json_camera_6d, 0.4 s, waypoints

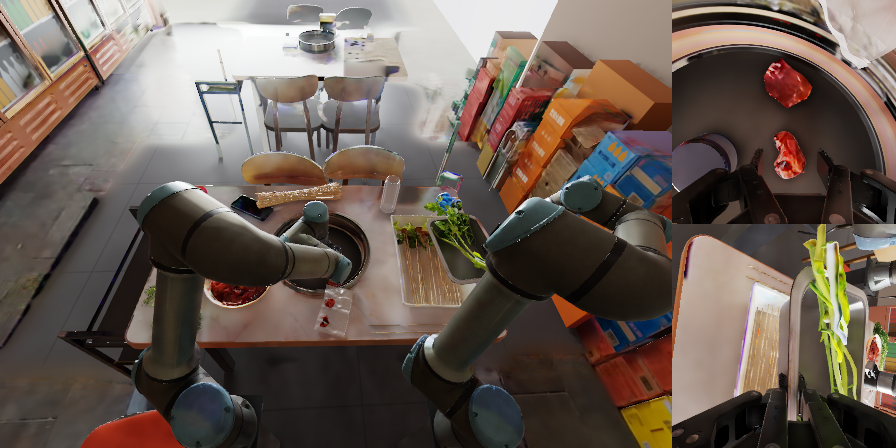R 472 74 987, -68 55 49, -72 -36 -59, 11. L -66 162 1177, -2 65 76, -67 55 -49, 59. Camera 1036, 2 -65 -76
{"right": {"position": [0.472, 0.074, 0.987], "rotation": [0.147, 0.755, -0.639, -0.716, -0.364, -0.595], "gripper": 0.011}, "left": {"position": [-0.066, 0.162, 1.177], "rotation": [0.738, 0.523, -0.427, -0.675, 0.555, -0.487], "gripper": 0.059}}

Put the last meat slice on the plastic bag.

{"right": {"position": [0.472, 0.074, 0.987], "rotation": [0.147, 0.754, -0.640, -0.717, -0.364, -0.594], "gripper": 0.000}, "left": {"position": [-0.067, 0.173, 1.190], "rotation": [0.738, 0.522, -0.427, -0.674, 0.554, -0.488], "gripper": 0.019}}
